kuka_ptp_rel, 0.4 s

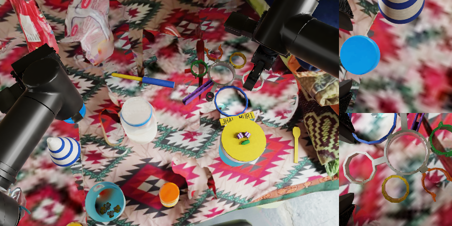R joints -75 -38 89 -65 -38 66 40, 513 -340 43, 0 0 -100, 71 -71 0, 82. L joints -59 19 -66 -58 160 -59 72, 547 214 35, 0 1 -100, 91 42 0, 82. Camera 158 6 865, 34 -8 -94, -23 -97 0

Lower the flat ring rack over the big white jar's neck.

R: PTP_REL {A1 0.50, A2 1.35, A3 0.43, A4 2.19, A5 0.53, A6 -0.86, A7 0.25}
L: GRIP(82.4)
